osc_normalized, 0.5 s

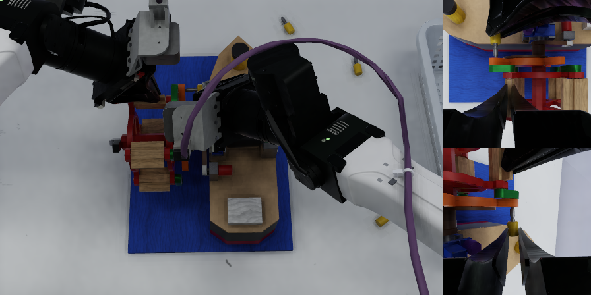R 369 23 154, 43 75 -50, 70 7 71, 12. L 355 95 172, 3 -77 -64, -100 -4 0, 5. Camera 4 4 860, 37 0 -93, 2 -100 1

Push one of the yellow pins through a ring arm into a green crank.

[-0.001, 0.002, 0.000, 0.004, 0.002, 0.000, 1.00, 0.004, 0.005, 0.005, -0.002, -0.007, -0.001, 1.00]
